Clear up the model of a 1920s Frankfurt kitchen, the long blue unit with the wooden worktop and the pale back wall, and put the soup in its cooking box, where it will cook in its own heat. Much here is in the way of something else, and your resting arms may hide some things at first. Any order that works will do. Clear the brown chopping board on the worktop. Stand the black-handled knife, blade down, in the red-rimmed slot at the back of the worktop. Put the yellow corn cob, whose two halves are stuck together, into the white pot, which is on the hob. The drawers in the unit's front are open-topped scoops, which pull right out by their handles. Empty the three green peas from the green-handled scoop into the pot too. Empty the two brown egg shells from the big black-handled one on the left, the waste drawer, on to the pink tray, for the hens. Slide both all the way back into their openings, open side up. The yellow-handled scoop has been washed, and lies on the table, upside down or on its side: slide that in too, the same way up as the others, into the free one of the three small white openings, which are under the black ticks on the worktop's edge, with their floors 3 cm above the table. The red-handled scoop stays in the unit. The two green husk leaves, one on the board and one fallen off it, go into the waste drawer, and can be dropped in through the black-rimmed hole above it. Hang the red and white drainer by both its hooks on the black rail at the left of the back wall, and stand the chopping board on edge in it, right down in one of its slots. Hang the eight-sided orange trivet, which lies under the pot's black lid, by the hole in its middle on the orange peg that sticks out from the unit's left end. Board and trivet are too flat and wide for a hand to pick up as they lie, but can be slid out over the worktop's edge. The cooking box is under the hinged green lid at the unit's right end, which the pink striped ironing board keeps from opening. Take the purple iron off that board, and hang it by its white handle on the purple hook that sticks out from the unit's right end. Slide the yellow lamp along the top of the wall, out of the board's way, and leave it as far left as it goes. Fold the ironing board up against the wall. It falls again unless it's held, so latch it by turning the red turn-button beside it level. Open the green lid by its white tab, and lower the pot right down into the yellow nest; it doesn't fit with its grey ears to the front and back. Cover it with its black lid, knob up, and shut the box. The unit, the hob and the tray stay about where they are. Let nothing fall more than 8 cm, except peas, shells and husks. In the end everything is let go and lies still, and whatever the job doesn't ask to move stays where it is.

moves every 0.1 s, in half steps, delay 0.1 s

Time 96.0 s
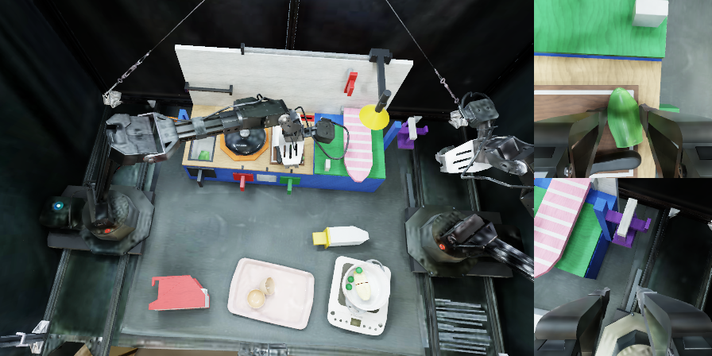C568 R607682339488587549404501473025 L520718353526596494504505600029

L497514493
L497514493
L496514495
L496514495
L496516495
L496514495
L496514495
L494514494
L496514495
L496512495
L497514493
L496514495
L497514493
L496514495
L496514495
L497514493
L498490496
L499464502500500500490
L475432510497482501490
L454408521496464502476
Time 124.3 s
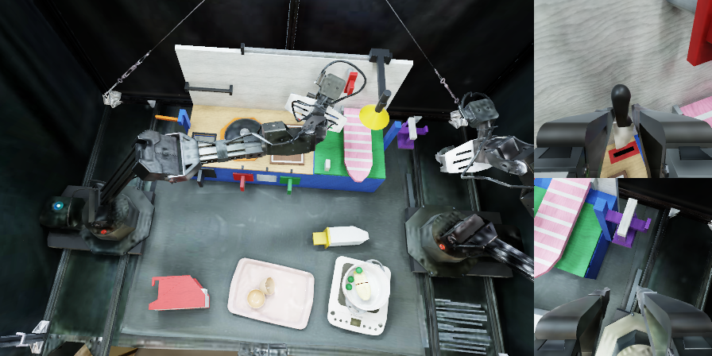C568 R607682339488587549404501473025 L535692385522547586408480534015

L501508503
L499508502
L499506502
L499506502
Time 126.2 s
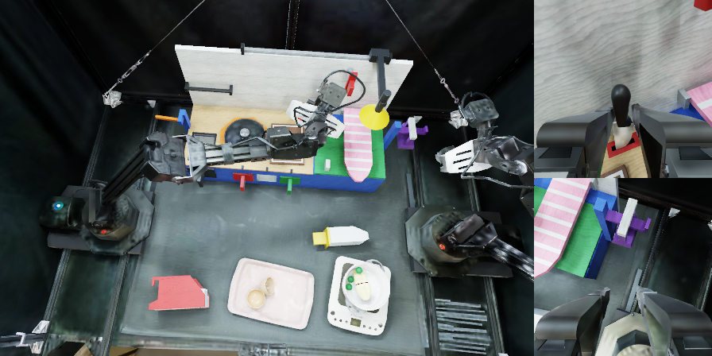C568 R607682339488587549404501473025 L535701385519549585409475534015

L502504497
L502500497
L502500497
L502502497
L504502498
L502500497
L502500497
L502500497
L504500498
L503500495
L502500497
L504500498
L503500495
L504510498500494500490
L503520502500486500490
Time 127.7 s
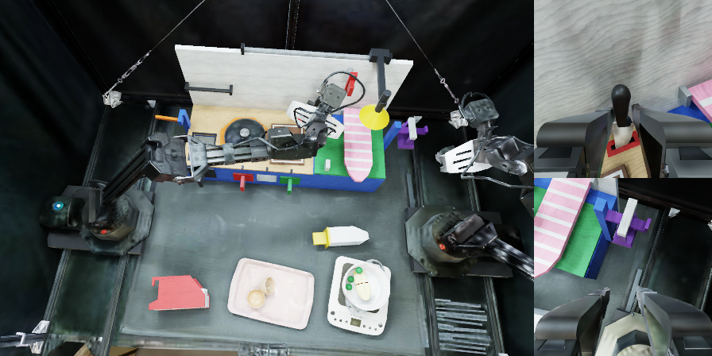C568 R607682339488587549404501473025 L536702386518549585410474534015

L499528502500480493490
L496524500499480486490
L491518499499484478490
L488516500498488473490
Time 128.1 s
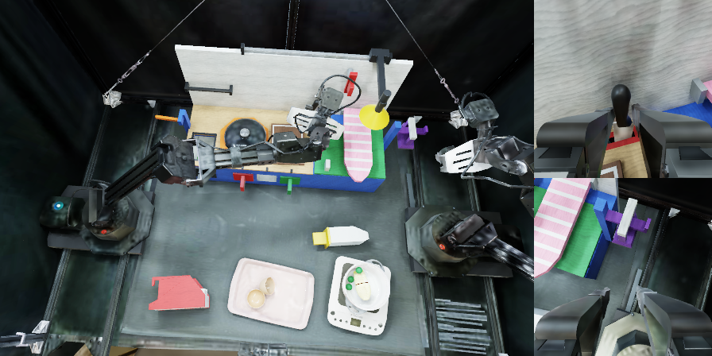C568 R607682339488587549404501473025 L535709386510549587405479523015

L483516501498490473490
L479504504499490471490
L482490503499492474490
L485486505499494478490
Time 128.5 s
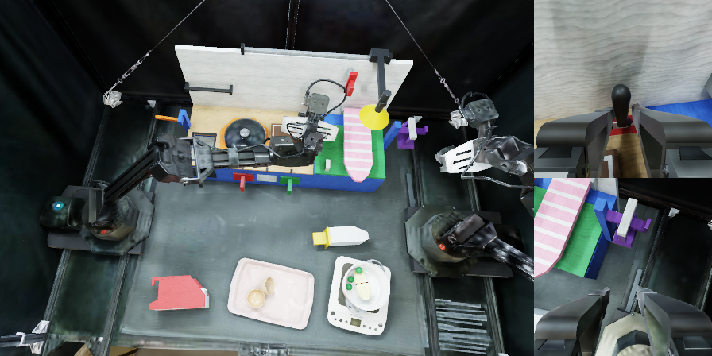C568 R607682339488587549404501473025 L532716386511549586401494516015

L491478504501496487490
L496476502501498494490
L500472500
L500472500
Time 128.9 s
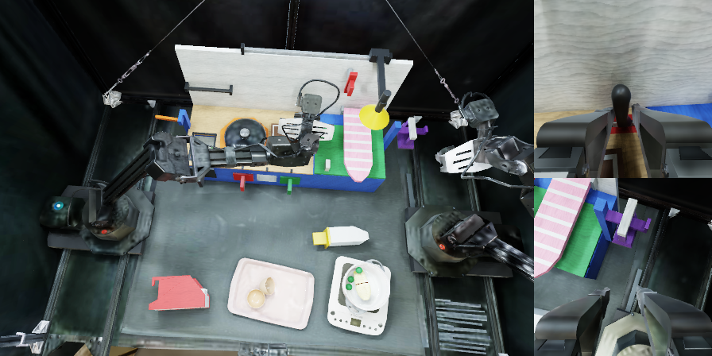C568 R607682339488587549404501473025 L531717387511549586401500513015

L501472498
L500472500
L500474500
L500474500
L500478500
L500488500
L500492500
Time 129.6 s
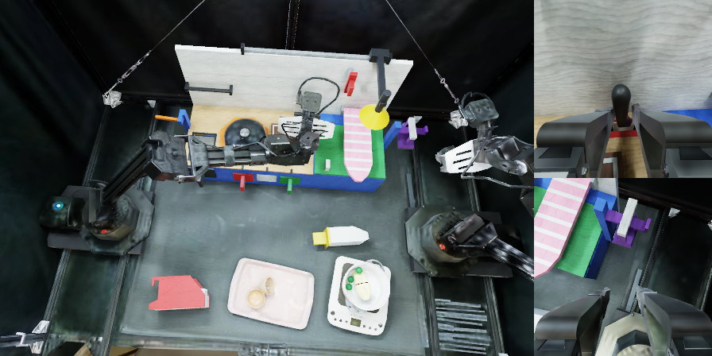C568 R607682339488587549404501473025 L531715387512549587401501513015

L500494500
L500494500
L500494500
L500494500
L500494500
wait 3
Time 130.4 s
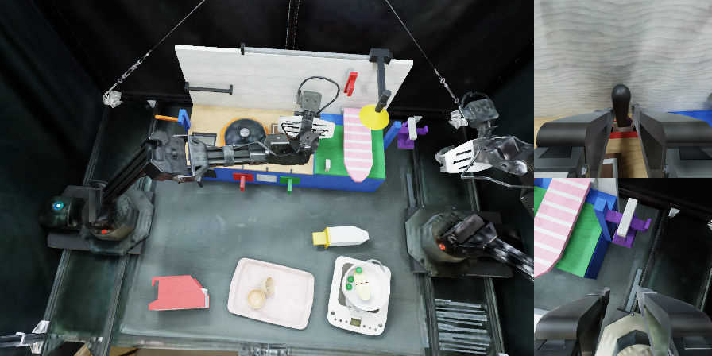C568 R607682339488587549404501473025 L531714387512549587401501513015

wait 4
R484504483496496500506 L500500500500502500514
R468506471490492501506 L500502500500500500512
R455508454485482498511 L501480491500500500509
R454508449484482495508 L499460486
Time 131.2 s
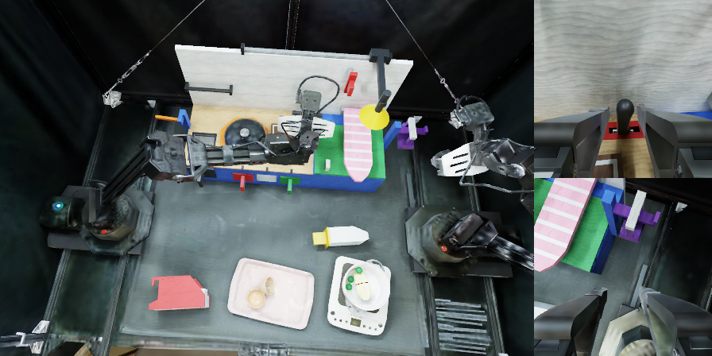C568 R604683335486588545404500471033 L531713387512549587401501513025

R457504443487482494512 L504434474
R461502441490482494508 L510418469
R466500440492484493511 L511428432507514497500
R472498443495484492508 L514442401511524497500
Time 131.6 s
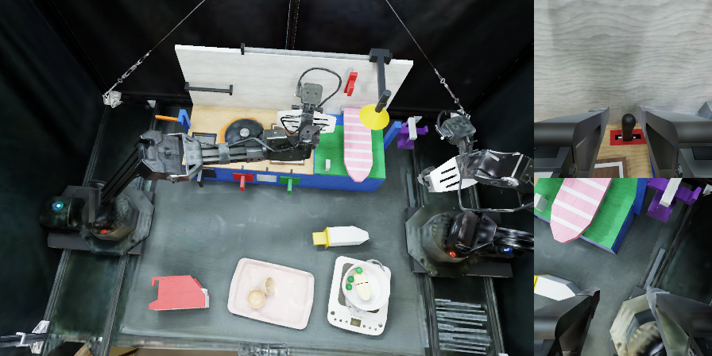C568 R597684325485592535408500462047 L529703385511548587401501512025

R479496443500484493510 L513464360517540503500
R484494446503486495506 L513482332523550509500
R486494442503482495505 L511488320524556510506
R486494442505482496500 L510492319527558509506
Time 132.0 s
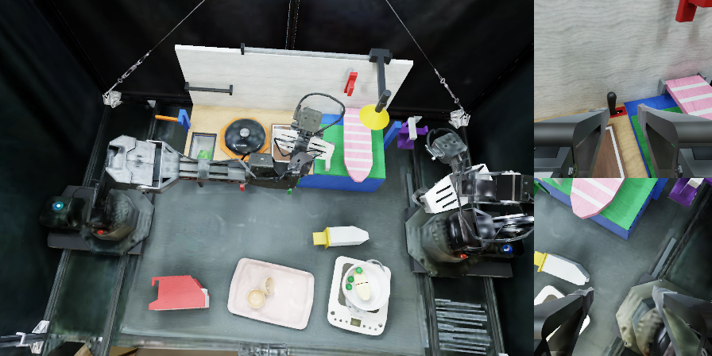C568 R594684314486593533411503454058 L530695362530540587406497534027

R481500432506474494500 L507494319527556509505
R475504422506466490500 L507494319527556509500
R456524403500446484500 L505496318527556509500
R439544393497432477500 L504496320527556509500
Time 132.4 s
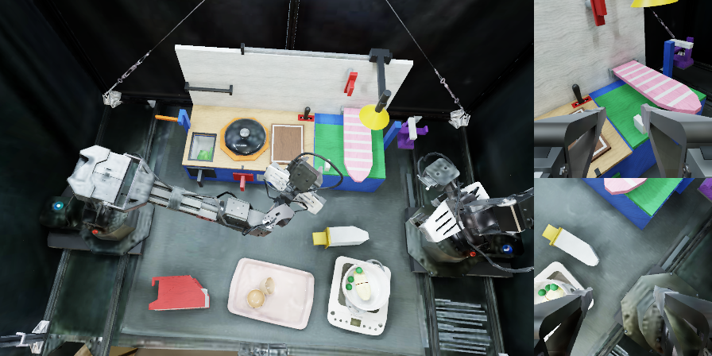C568 R590686301484593532422508438060 L530692332557528577423485562032

R417568402488424477500 L503498319526556511500
R403582417481422477500 L502498316526556511500
R400596465480430479500 L503498314526556511500
R403604502482438480500 L502498316527556509500
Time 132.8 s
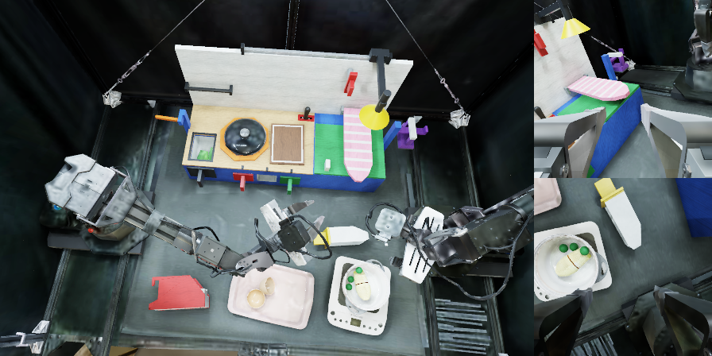C568 R577698285488598518463512408060 L530689303579521558448470580032

R420608550485448482500 L500502334524550510500
R438610582487454483500 L499506352523544509500
R462602585488468488500 L501508391515532507500
R480592575491478492500 L504506420510522503500
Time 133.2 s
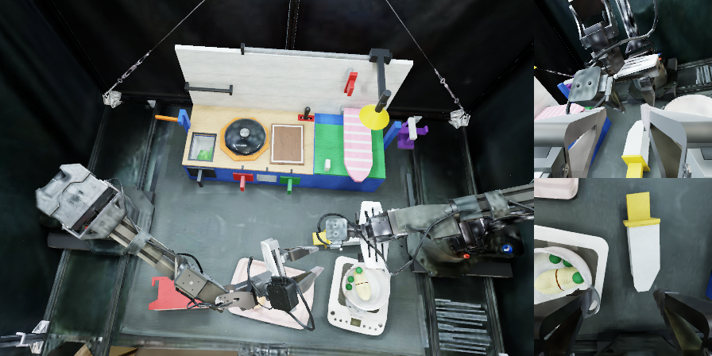C568 R563717294496600506499506400060 L530686278591518537474456586032

R495568539495490497500 L505512456505512503500
R502550515 L506516475503506502500
R506526501 L505520484
R505510499 L503520483
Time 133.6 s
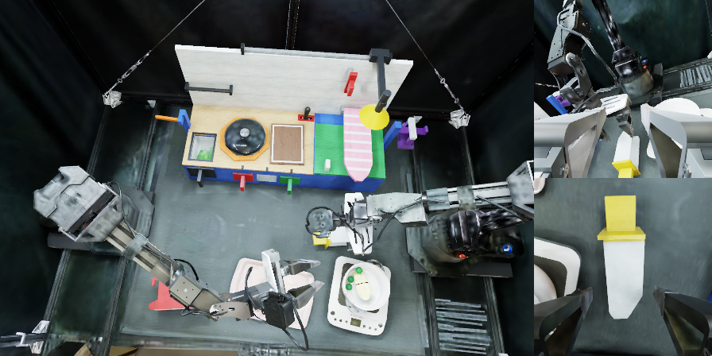C568 R561729301498600502506502400060 L530685272593517531480454586032

R507502500 L504520486
R507498500 L504520486
R507498500 L504520486
R507498500 L504522486
R507498500 L504522486
R507498500 L505522484
R507498500 L504522486
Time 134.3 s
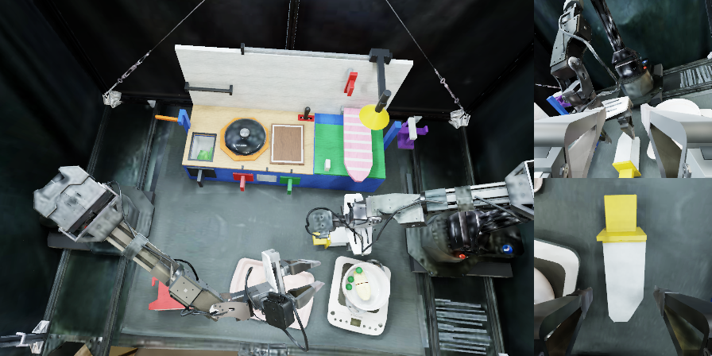C568 R561730301498600502506502400060 L530685272594517531480454586032

R504496500 L505522484
R503496499 L504522486
L503522483
L504522486
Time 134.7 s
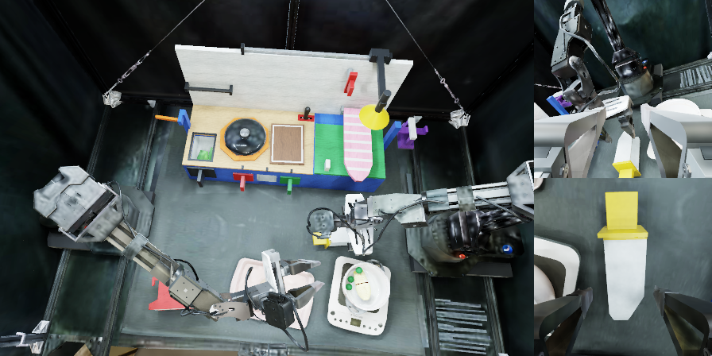C568 R561730301498600502506502400060 L530685272594517531480454586032

L504522486
L504522486
L504522486
L504522486
L504522486
R497508501 L504522486
R495514501 L504522486
R493524503 L503522483
R493532503 L504518486
R495538501 L502510492
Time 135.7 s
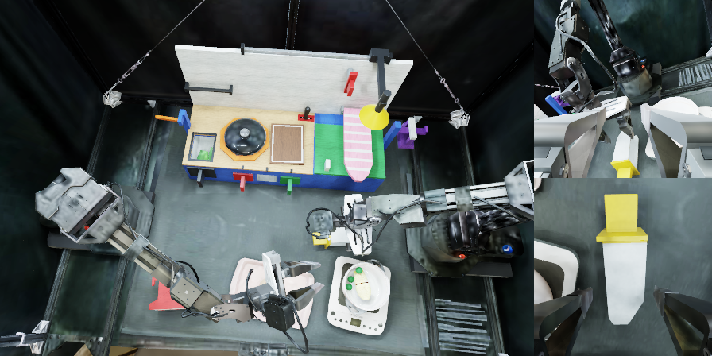C568 R561731301498600502506502400060 L530686271594517531481453586032

R497542501 L503508495
R497538501 L502508497
R500534500 L503508495
R502522501499500497460 L503506495
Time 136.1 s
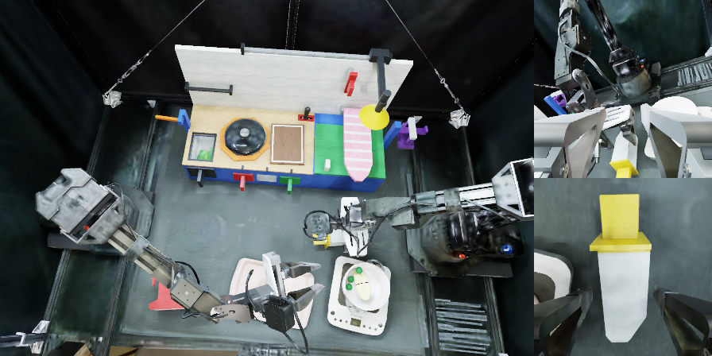C568 R560737301498600502506502400060 L530686271594518530481453586032

R500512500499500497460 L502508497
R502508501499500497460 L502508497
R502506501501500498460 L502510497
R502506501501500498460 L503508495
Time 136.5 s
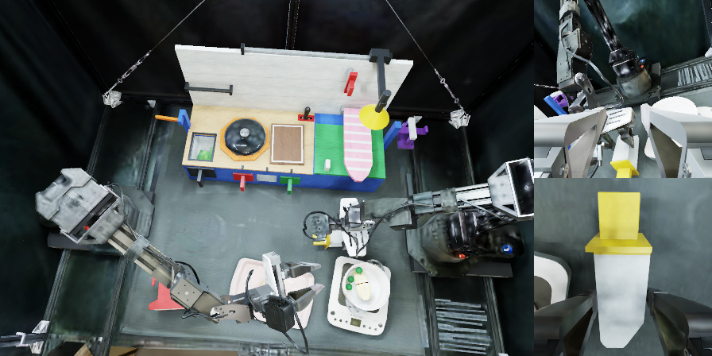C568 R560739301498600502506502400041 L530686271594517530481453586032

R502506501501500498460 L502510497
R500506500 L502506497
R500506500 L502502497
R500506500 L502504497
R500506500 L502506497
R502508501 L500504496
R500506500 L500504496
R500506500 L500504496
R500506500 L502506497
R500506500 L502506497
R500506500 L500502496
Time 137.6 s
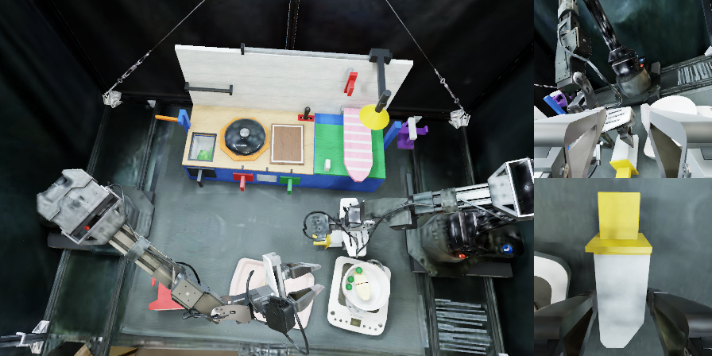C568 R560739301498600502506502400041 L530687271594518530481452586032

R500506500 L500502496
R500506500 L501500498
R500506500
R500506500
R500506500
R500506500
R500506500
R500506500
R497482501
R497458501499500502490
R491420495495502501490
R486392489487506502490
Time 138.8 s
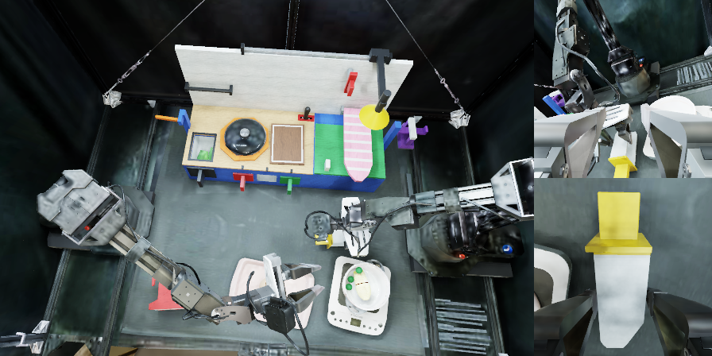C568 R561736301500600501506501400041 L530687270594518530481453586032

R491382473469512493490
R494380456454516484490
R500384446444520477490
R500386439437520476490
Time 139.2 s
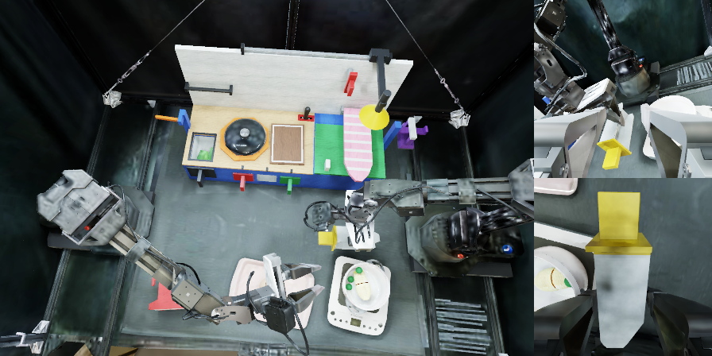C568 R561717296507598481497481402041 L530687270594518530481453586032

R501390437436520475490
R500390439436520475490
R501388440436520475490
R501388440437520473490
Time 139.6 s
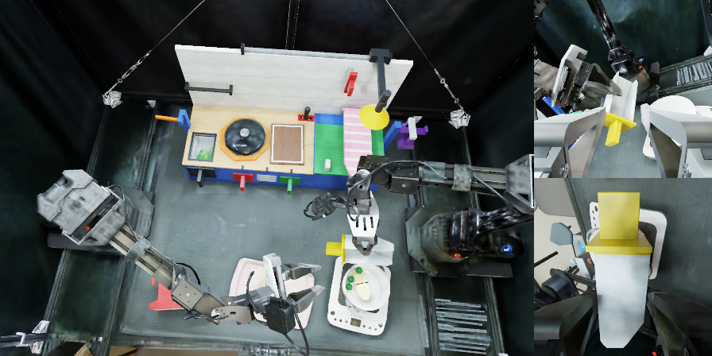C568 R563698285518581445479449417041 L530687270594518530481453586032

R501394444440518475490
R502400447441518478490
R499422460456512485490
R498444473469508490490
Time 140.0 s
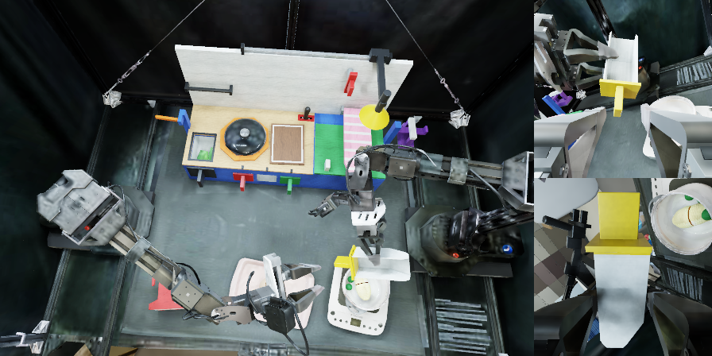C568 R563681276521555419460429442041 L530687270594518530481453586032

R499468486482504496490
R499484495491502499490
R499490497
R499492497
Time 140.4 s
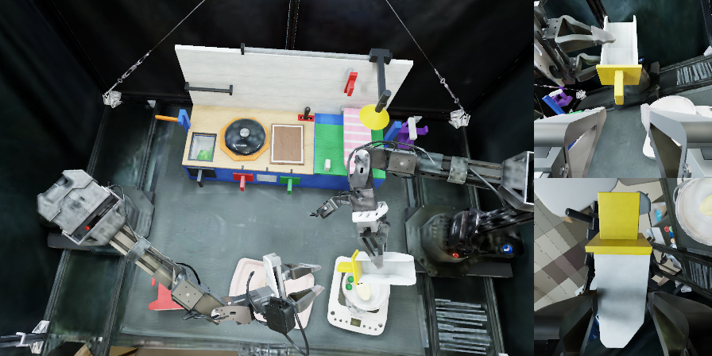C568 R563677274520547414456426450041 L530687270594518530481453586032

R499492497
R501494498
R499492497
R500494500
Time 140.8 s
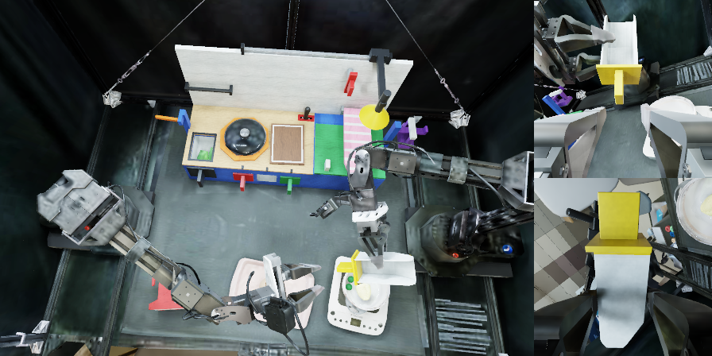C568 R563676274520546414456426450041 L530687270594518530481453586032

R500496500
R500496500
R500496500
R500496500
R500494500
R500496500
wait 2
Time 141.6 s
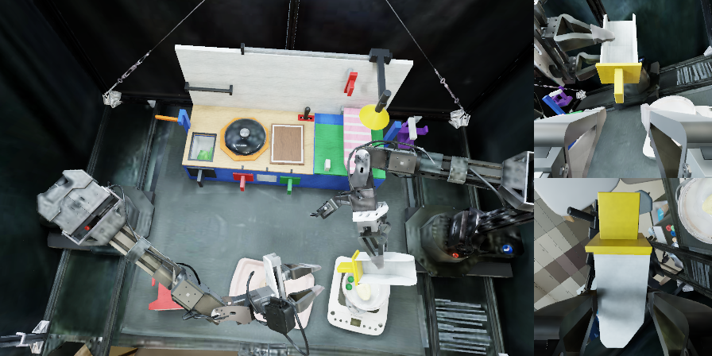C568 R563676274520546413456425450041 L530687270594518530481453586032

L518498509498502499500
L536498517
L553500528497502498500
L562500540497500498500
L560502536
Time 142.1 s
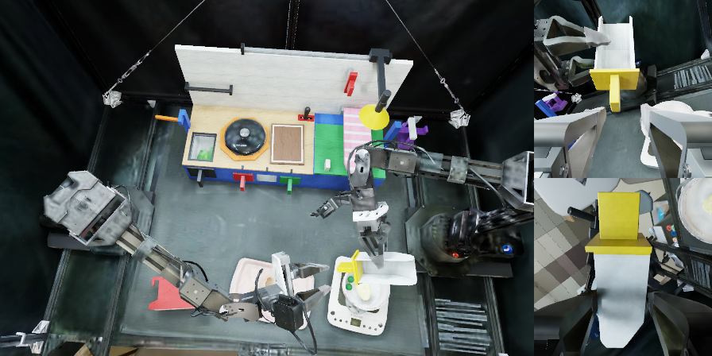C568 R563676274520545413456425451041 L536688271595518527483454587032

L554504531
L545504523
L540502519
L526502516501500498467
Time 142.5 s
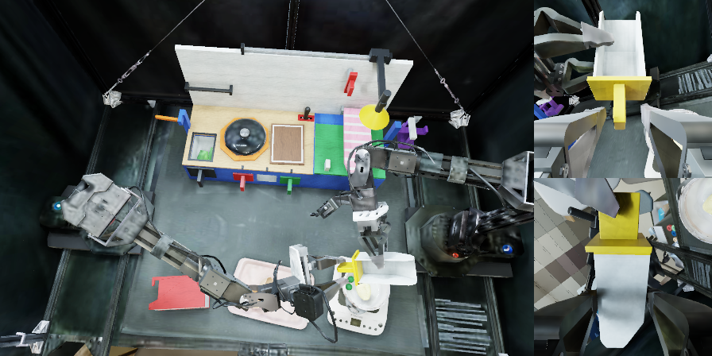C568 R563676274520545413456425451041 L545689274595518527484455588032

L514496516501498498467
L507496511500498500481
L505498508500500500489
L504500509500500500489
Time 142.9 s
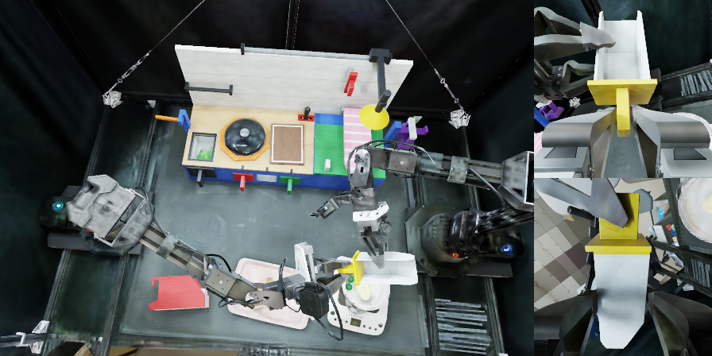C568 R563676274520545413456425451041 L547689275595517527483455587011

L504500509500498500489
L504498509
L504500509
L505498508
L505500508
L505498508
L504500509
L504500509
L503500507
L505498508
L502498508
L503500507
L503500507
L503500507
R498500499500500500520 L503500507
R498500499500500500520 L503500507
R498498499500500500518 L502500508
R507502500 L500492507
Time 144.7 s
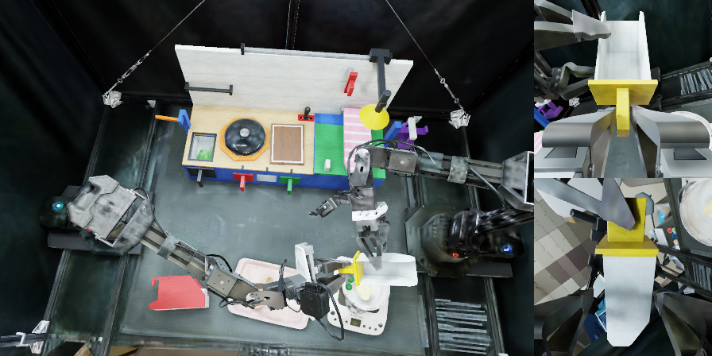C568 R562676274519546413456424451059 L547689276595518527483454587011

R507502500 L500492504
R509502501 L500494500
R509504501 L500492504
R506494518 L501494503
R501484536 L501494503
R501474557 L499496502
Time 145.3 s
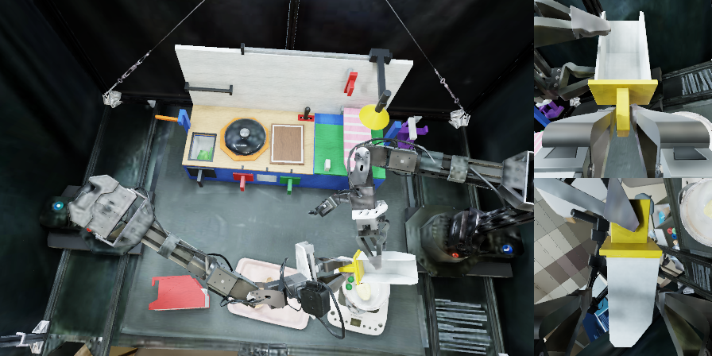C568 R561674275519546413457424451061 L547689276595517528483454587011

R502468569 L499496502
R557478560507500497500
R609488548513502498500
R587490565538512507490 L493500519488490500490
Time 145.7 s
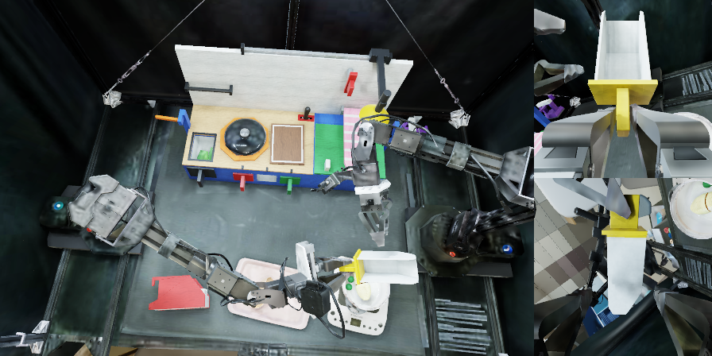C568 R565669286516548414457425450061 L547689276595517528483454587011

R541490590558522512490 L487506537478478498490
R508478615569530514487 L469518566462458498490
R500466624572536516492 L456522588451442496490
R508454625573542514492 L439534592447432498490
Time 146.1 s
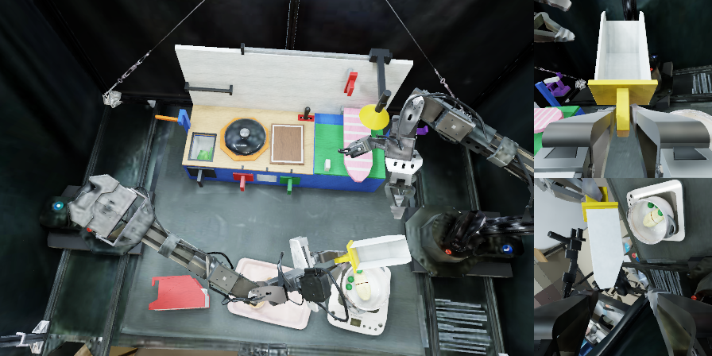C568 R571666301499575434456440433046 L544692283589522540468469589011

R515448622572546513500 L428540592448430501490
R521450616572548513500 L414544576451428500490
R524456611569548514500 L405544568452426501490
R524466603568548516500 L393544552456424503490
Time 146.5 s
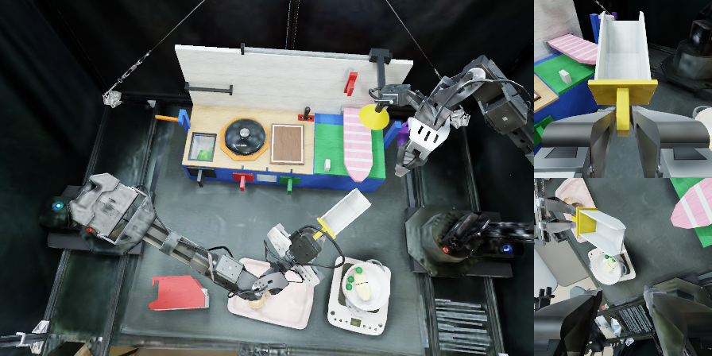C568 R572657321476594475443466425040 L531702296565540564432494573011

R525474602568550518500 L385542543456424506490
R523484593569546521500 L375542525462422509490
R521494585568542523500 L370540514464422513490
R516498570568532527500 L388570514473438514490
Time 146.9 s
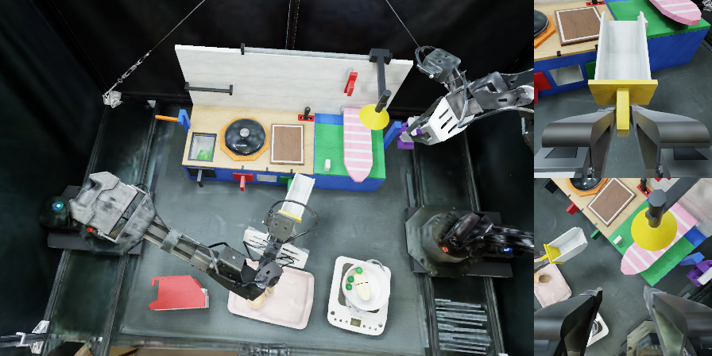C568 R575651338461588526426486434040 L512712301528561574406503533011

R510498560571522529500 L411598519481454512490
R503488544569510533500 L444610527491474511490
R497480528570498535500 L468614530498490511490
R480494530554494526500 L482588526502498508490
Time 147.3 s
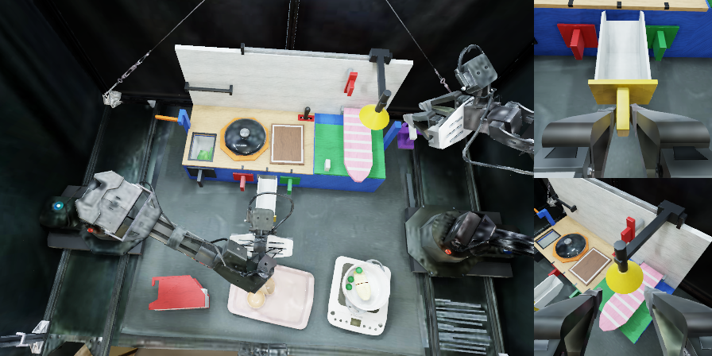C568 R576647347448556564421495439040 L501726303506570571400501507011

R463512534539492517500 L486562519503500507490
R463530538518496504500 L490534513
R471536536507500497500 L488520509
R482536529500502493500 L489510507
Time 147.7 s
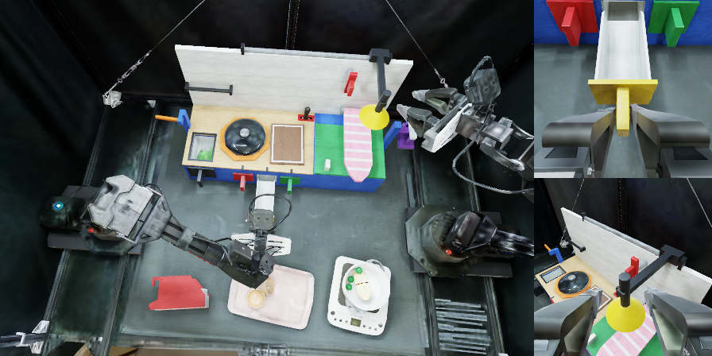C568 R571644351438532572424499435040 L500735306504570571400500506011

R490536517496502491500 L489510507
R495532511496502491500 L489510507
R497530510496502491500 L490508505
R495530511496502491500 L490508505
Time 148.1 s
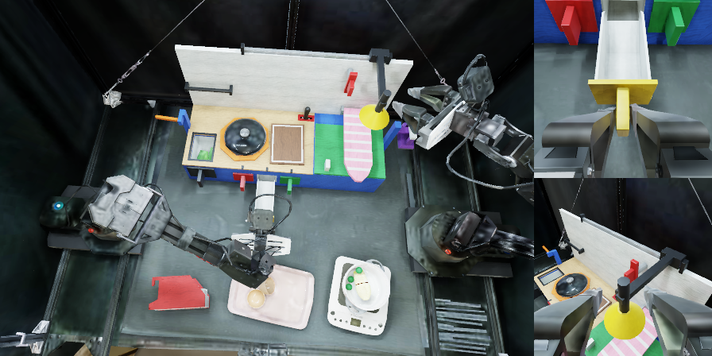C568 R570645353438532572424499435040 L500735306504570571400500506011

R497532510496502491500 L490508505
R498530511496502491500 L490508505
R498530511498502492500 L490508505
R498530511498504492500 L490506505
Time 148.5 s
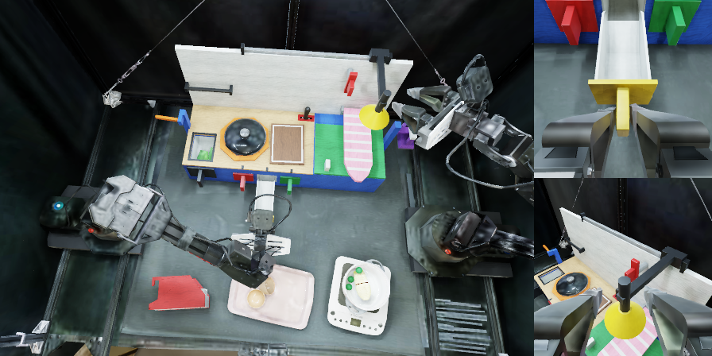C568 R570645353438532572424499435040 L500736306504570571400499506011

R497528510498502492500 L493504503
R495528509496502491500 L496502502
R496528507496502491500
R495528509496502491500
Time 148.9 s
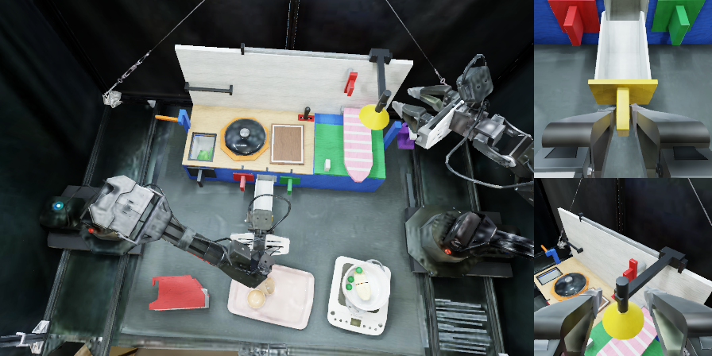C568 R570646354439532572424500435040 L499736306503570572400498506011

R494526506497502493500
R494526506497500493500
R492526505497500493500
R494526506497500493500
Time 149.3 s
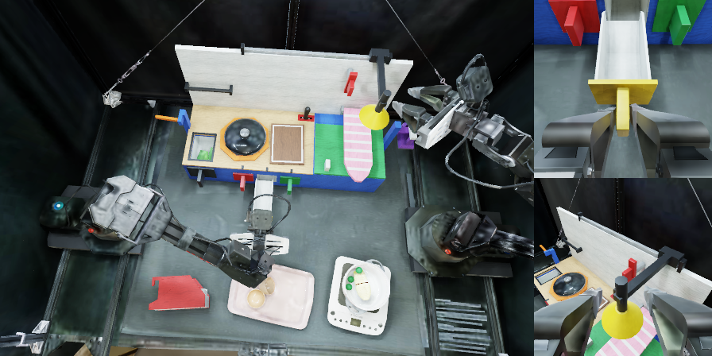C568 R570646354439532572424500436040 L499736307503570572400498506011

R496526507498502492500
R496526507495502492500
R496528507495502492500
R496526507497500493500
